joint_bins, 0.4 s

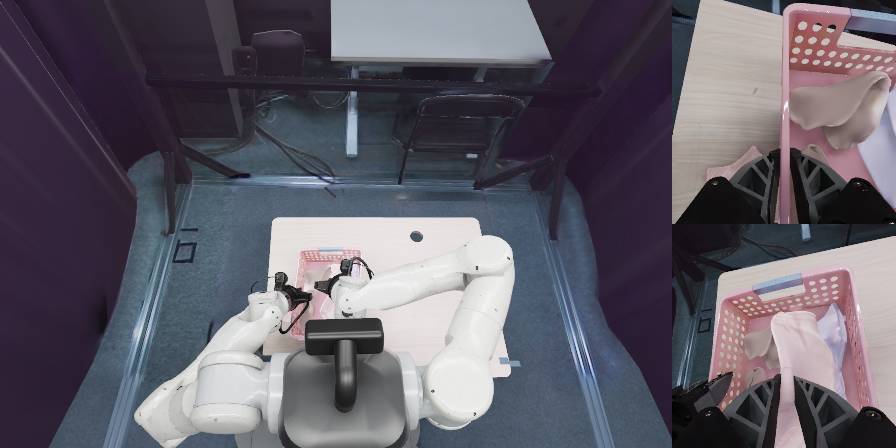R joints -3 -60 -24 -126 136 -25 -72, 342 -3 237, 51 12 -85, -6 -98 -18, 9. L joints 95 -50 -58 -115 -75 32 38, 368 115 123, 55 -30 -78, -8 -95 31, 6. Camera -119 32 1367, 51 -3 -86, -1 -100 3

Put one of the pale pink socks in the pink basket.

126 119 116 138 127 120 138 0 128 128 128 128 128 128 128 0
